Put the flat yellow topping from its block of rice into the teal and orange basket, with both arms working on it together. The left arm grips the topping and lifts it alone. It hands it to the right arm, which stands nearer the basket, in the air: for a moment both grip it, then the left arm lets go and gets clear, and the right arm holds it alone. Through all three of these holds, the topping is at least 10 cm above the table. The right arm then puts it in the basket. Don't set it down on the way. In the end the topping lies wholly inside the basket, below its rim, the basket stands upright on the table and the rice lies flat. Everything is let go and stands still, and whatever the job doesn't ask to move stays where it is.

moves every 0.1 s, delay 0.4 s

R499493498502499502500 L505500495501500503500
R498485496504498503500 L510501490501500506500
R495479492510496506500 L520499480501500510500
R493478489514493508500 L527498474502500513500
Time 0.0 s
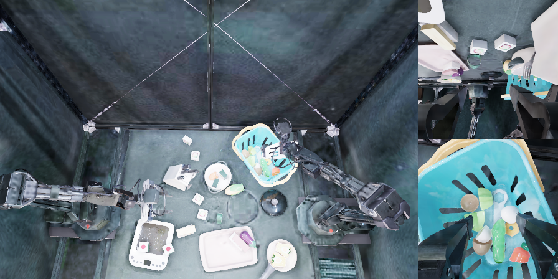C565 R563784377464579550593525527053 L463783317581559503498497600052

R491478485516491510500 L528500472502499517500
R490478482517490510500 L526501473501497519500
R488480478517489511500 L523502477499494519500
R486482474517487510500 L521503479498493518500
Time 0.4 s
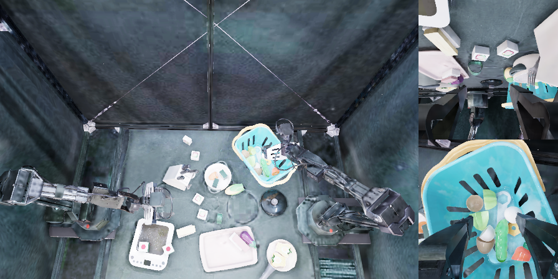C565 R562780375459574554591528532053 L466785314574567506497495600052

R485485471516486510500 L519503481498494518500
R484487469515485509500 L516503483498494518500
R483489466514485509500 L514504485496494518500
R482491463514484508500 L513504485495495517500
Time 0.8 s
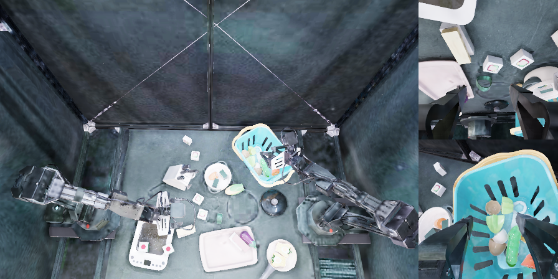C565 R558773368443556561582531548053 L474789306554583509492494600052

R488495476509490506500 L510499490497497510500
R488496476507490506500 L509499493496497510500
R487497472507488506500 L510500494495496512500
R487497474507489504500 L509499496496496509500
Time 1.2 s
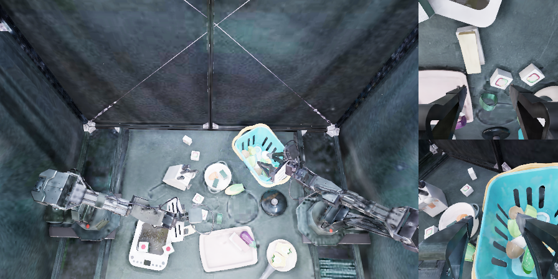C565 R553768356427537557568528568053 L478793301531595510486495599052

R487499471506488504500 L508498497496496508500
R485500468506487505500 L507498496495497509500
R487501472506488504500 L507497496496498507500
R486504470506487503500 L507495498497498504500
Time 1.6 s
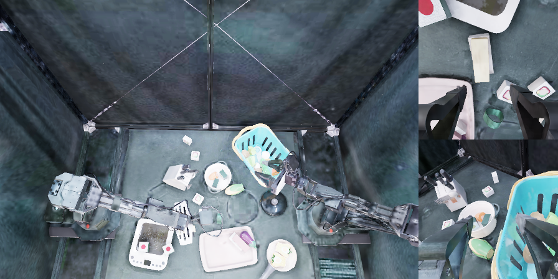C565 R548767346417526549555525579053 L479796298514599506481497598052

R485506468506486502500 L507494498497499502500
R485505467505487502500 L506493499498500501500
R485507466505487502500 L506492499
R484509465505486502500 L505491499
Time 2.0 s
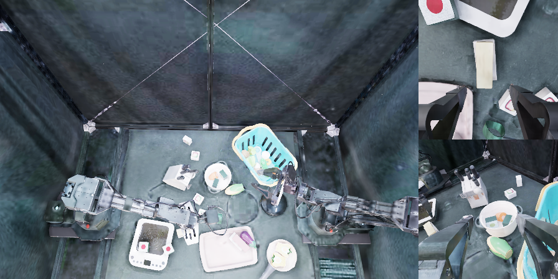C565 R544766337410518539542523588053 L480798297502600502478499597052

R484510466505487501500 L505491499
R485512466506487501500 L506490499
R484514464506487501500 L506490499
R484515464505487501500 L505492499
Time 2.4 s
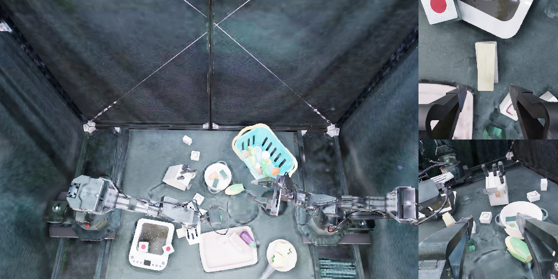C565 R539767326404513525527518595053 L480800297497600500476500597052

R489509476503491501500 L503493499
R490508481504493502500 L502494500
R489508482505494502500 L501495500
R489509481504494502500 L501497500
